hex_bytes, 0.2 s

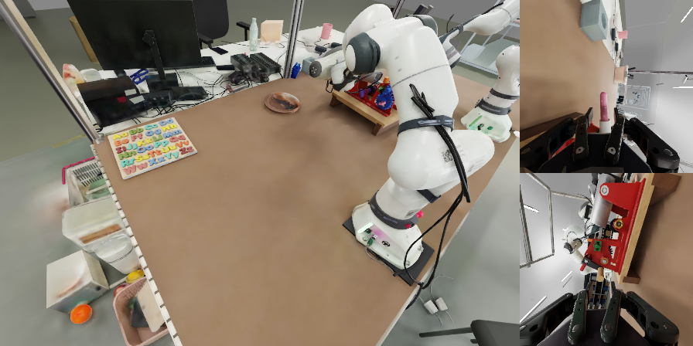R 863 518 1084, -68 5 -73, -10 98 17, 41. L 499 513 1212, 64 29 71, 15 -95 26, 48. Camera 669, 5 76 65, 100 -7 0

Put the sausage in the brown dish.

8008008008008008008A77FB7EC88981F7F27EE755
